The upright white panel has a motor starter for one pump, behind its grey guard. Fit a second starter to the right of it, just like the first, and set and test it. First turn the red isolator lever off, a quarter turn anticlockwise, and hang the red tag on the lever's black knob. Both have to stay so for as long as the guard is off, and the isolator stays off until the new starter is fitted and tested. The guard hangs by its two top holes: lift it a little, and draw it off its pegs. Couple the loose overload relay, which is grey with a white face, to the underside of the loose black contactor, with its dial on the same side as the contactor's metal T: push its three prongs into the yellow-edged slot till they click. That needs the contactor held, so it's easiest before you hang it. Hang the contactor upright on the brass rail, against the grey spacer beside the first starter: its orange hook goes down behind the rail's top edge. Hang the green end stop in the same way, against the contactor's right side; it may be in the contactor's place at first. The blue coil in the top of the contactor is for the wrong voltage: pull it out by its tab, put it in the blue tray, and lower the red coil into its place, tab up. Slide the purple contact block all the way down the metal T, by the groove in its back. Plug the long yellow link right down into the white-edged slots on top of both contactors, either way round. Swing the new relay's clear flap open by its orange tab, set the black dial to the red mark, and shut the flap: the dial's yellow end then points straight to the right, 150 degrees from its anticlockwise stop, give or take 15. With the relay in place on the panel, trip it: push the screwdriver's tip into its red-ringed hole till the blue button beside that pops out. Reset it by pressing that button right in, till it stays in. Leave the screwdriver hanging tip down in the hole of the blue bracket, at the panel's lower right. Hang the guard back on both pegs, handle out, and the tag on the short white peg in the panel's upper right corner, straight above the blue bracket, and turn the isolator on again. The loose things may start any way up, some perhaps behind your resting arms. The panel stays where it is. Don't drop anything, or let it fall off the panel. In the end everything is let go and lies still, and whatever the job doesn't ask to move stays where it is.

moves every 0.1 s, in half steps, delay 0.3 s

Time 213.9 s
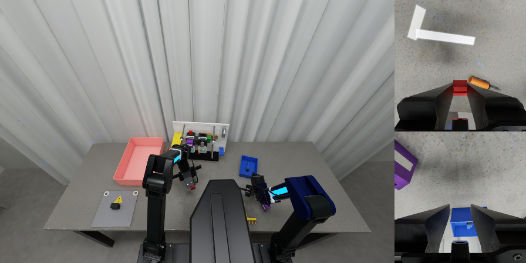C546 R577735351512587549404498528031 L489720365519598494595483526020

L516432560539516514490
L518430562539516514490
L519428566539514512490
L519424568541514512490
L519422568541512512490
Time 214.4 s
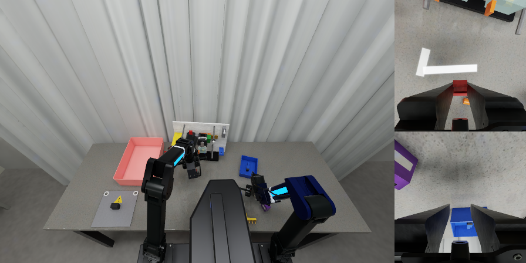C546 R577735351512587549404498528031 L494705382512596525599486507020

L521418570543510512490
L523416571543510512490
L525414571543508512490
L523414573543506510490
L519430568537504510490
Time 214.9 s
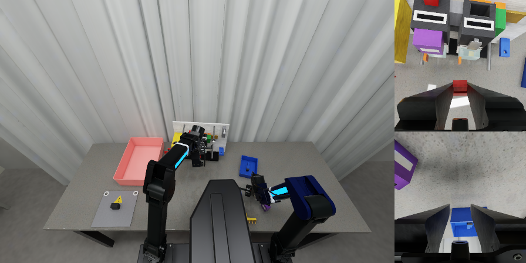C546 R577735351512587549404498528031 L501687400509583555600492495020

L515440566533502509490
L508466559519500508490
L501484552510500505490
L496498538
L493504529
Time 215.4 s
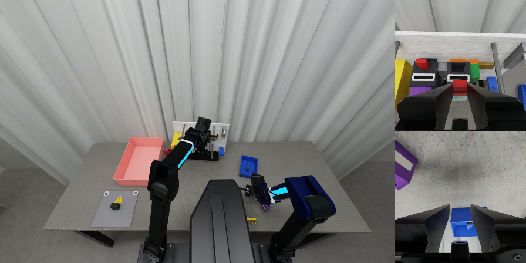C546 R577735351512587549404498528031 L507674414508568573600497491020

L496502524
L496502520
L494502518
L494502516
L495502508
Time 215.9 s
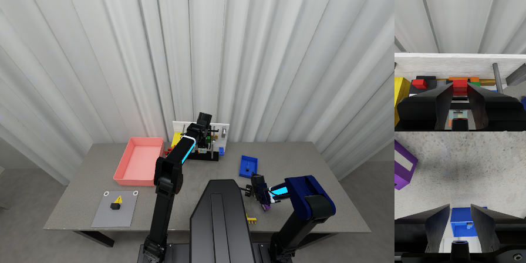C546 R577735351512587549404498528031 L507675422508567574600498491020

L494506503
L494510503
L495512506
L493508505
L494502503
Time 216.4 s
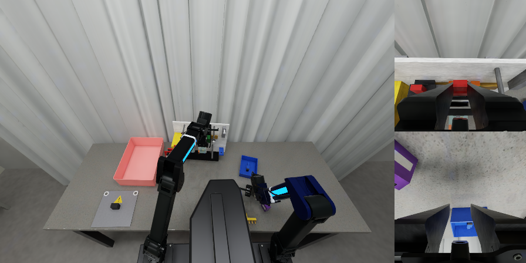C546 R577735351512587549404498528031 L507676424508568573600498491020

L494498501
L494498501
L494496501
L496498502
L496498500
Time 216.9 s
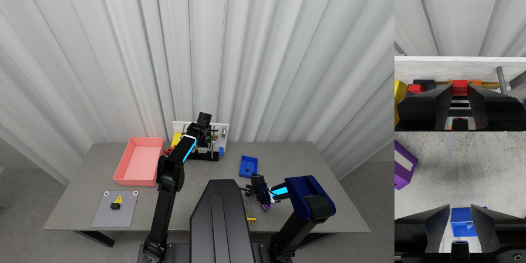C546 R577735351512587549404498528031 L507677424508568573600498491020

hold
hold
hold
hold
L500496500
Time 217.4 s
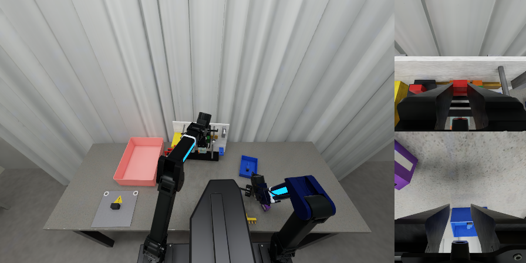C546 R577735351512587549404498528031 L507678424507568573600499491020

L500494502
L500494502
hold
L500508500
L500512500
L500516500
L500516500
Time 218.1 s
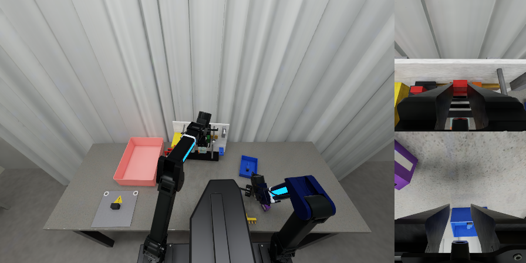C546 R577735351512587549404498528031 L507676425507567574600499491020

L502514502
L502514502
L502516502
L500520502
L500518500
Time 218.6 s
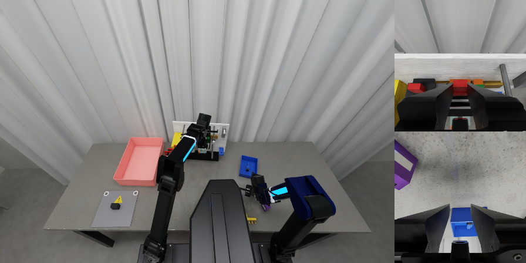C546 R577735351512587549404498528031 L507680424507568573600499491020

L502516500
L502512500
L502512500
L502514500
L502514500
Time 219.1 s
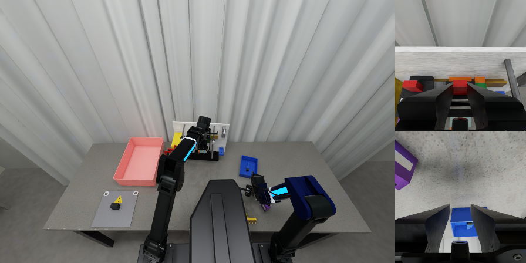C546 R577735351512587549404498528031 L507684424507568573600499491020

L502510500
L502506498
hold
hold
hold
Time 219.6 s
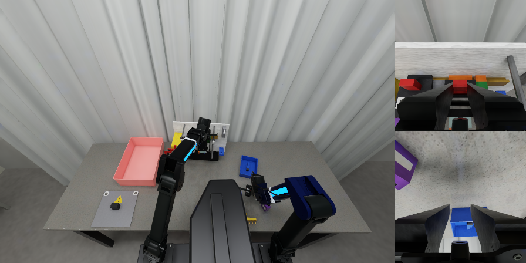C546 R577735351512587549404498528031 L507686425507568573600499491020

hold
L502500500502500500516
L502500500502500500516
L500500500500500500513
hold
hold
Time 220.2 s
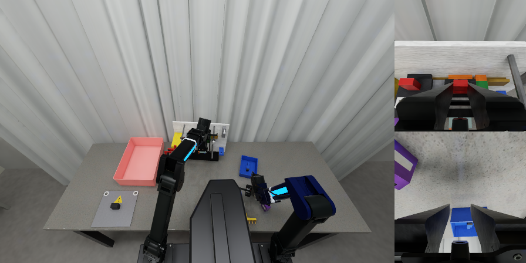C546 R577735351512587549404498528031 L507686424507567574600499491033

hold
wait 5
R505500492494494497500 L500486484
R511500487490490495500 L497472470
R516502480486484495507 L495458453
R518502478486480495507 L496454443
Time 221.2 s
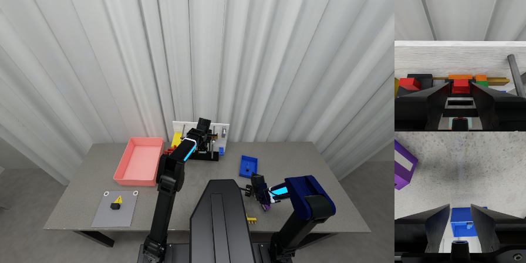C546 R578735350512587547403499526031 L506685423507568573600499491034

R519502476486478497500 L496460441
R519504474486476497505 L495474435
R519504472484476496505 L495490429
R517504472484476498500 L496494425
R510504479488480499500 L499492450
